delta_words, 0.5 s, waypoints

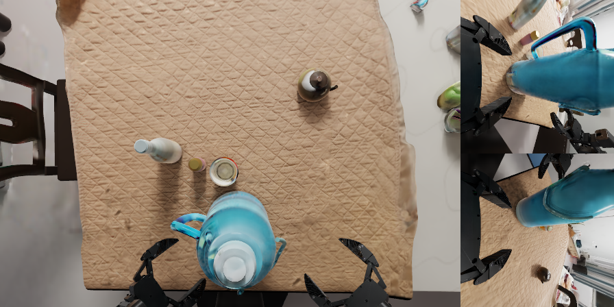R 182 724 -204, -57 61 55, 70 0 72, 105. L -111 745 -220, 67 57 47, 58 0 -82, 105. Camera 855, -3 100 4, 100 3 0

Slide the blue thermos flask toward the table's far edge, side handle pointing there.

R right 20 down 8 away 12 tipaway 1 ccw 2 tipleft 1 L right 22 down 57 away 7 tipaway 3 ccw 2 tipright 4
